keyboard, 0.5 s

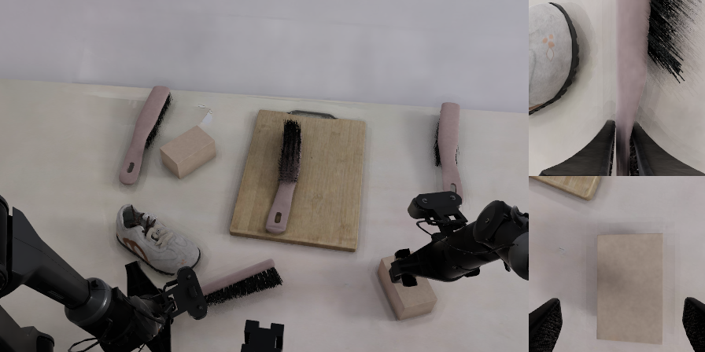R 250 788 453, -25 93 28, 95 18 25, 83. L -175 859 424, 1 84 54, 36 50 -79, 9. Camera 885, 0 77 64, 100 0 0

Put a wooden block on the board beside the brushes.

L> a1 r21 w2 x9
